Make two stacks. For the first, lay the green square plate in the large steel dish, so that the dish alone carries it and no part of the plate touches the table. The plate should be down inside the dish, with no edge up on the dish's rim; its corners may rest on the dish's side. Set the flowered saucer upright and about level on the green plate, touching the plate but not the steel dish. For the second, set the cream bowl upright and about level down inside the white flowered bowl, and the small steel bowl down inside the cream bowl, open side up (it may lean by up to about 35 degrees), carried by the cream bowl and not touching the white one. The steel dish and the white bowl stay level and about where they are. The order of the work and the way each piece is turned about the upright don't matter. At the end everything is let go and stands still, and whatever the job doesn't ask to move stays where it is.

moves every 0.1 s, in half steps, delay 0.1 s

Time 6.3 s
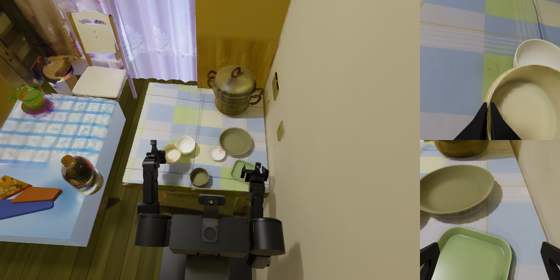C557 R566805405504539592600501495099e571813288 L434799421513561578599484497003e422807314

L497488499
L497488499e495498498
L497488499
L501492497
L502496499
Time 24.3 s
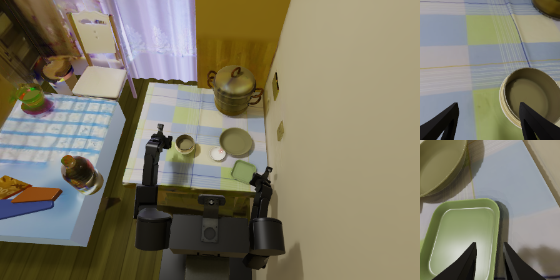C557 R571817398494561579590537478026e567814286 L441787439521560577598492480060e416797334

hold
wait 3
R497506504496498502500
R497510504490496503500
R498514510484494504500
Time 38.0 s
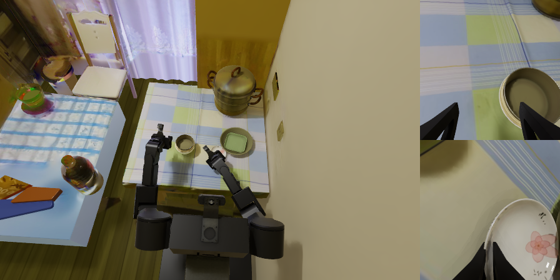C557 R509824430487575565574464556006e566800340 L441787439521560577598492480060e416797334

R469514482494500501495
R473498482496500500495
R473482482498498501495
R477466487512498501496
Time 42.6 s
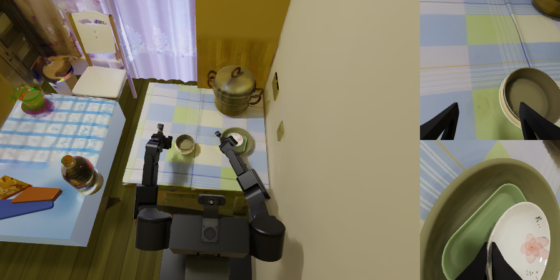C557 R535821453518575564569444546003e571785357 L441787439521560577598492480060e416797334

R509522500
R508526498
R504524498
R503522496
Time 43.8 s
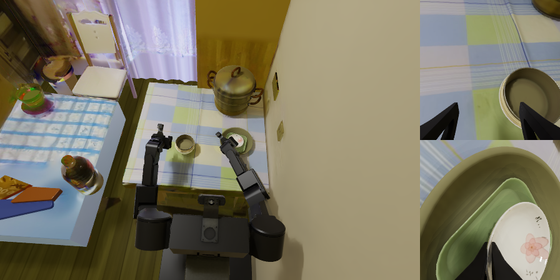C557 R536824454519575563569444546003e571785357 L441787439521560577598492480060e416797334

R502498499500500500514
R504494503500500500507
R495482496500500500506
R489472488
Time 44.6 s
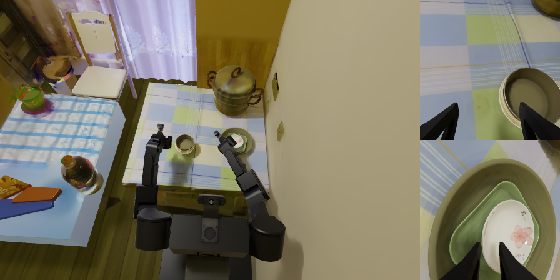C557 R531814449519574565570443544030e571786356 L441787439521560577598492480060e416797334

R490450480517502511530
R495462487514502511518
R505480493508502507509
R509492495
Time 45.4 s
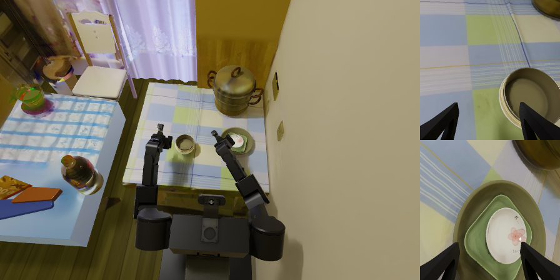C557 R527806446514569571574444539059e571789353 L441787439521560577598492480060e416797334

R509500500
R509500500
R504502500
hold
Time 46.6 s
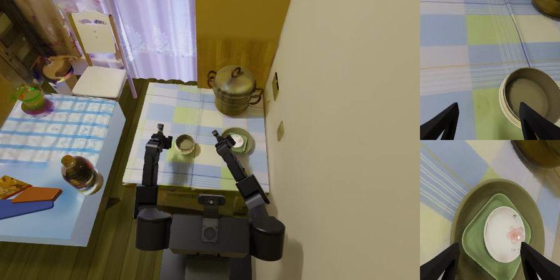C557 R528806446514568572574444538059e571790353 L441787439521560577598492480060e416797334

hold
hold
hold
hold
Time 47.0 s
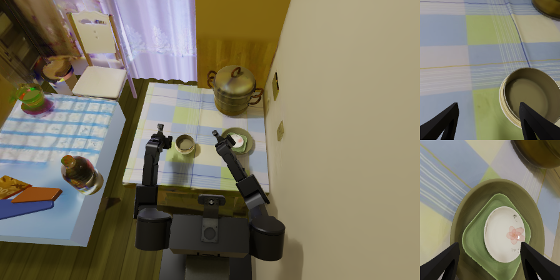C557 R528806446514568572574444538059e571790353 L441787439521560577598492480060e416797334

done
